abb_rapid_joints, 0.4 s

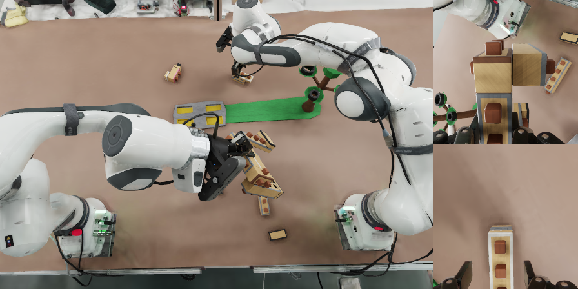R joints 27 50 12 -70 -12 119 -19, 610 -89 74, -1 -1 -100, 87 -49 0, 59. L joints -78 -20 -4 -142 -6 167 71, 104 -51 395, 12 -64 -75, -51 61 -60, 31. Camera -94 18 1032, 35 1 -94, -1 -100 -1
T_ROB_R: MoveAbsJ [27.1,50.4,11.7,-70.3,-11.5,119.5,-19.0], vmax, fine, tool0;
T_ROB_R: g_MoveTo 58.6;
T_ROB_L: MoveAbsJ [-77.6,-19.6,-4.4,-141.6,-5.9,166.6,71.2], vmax, fine, tool0;
T_ROB_L: g_MoveTo 31.4;

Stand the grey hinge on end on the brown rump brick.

T_ROB_R: MoveAbsJ [27.3,53.8,11.5,-69.6,-12.1,123.2,-18.7], vmax, fine, tool0;
T_ROB_R: g_MoveTo 58.7;
T_ROB_L: g_MoveTo 0.4;
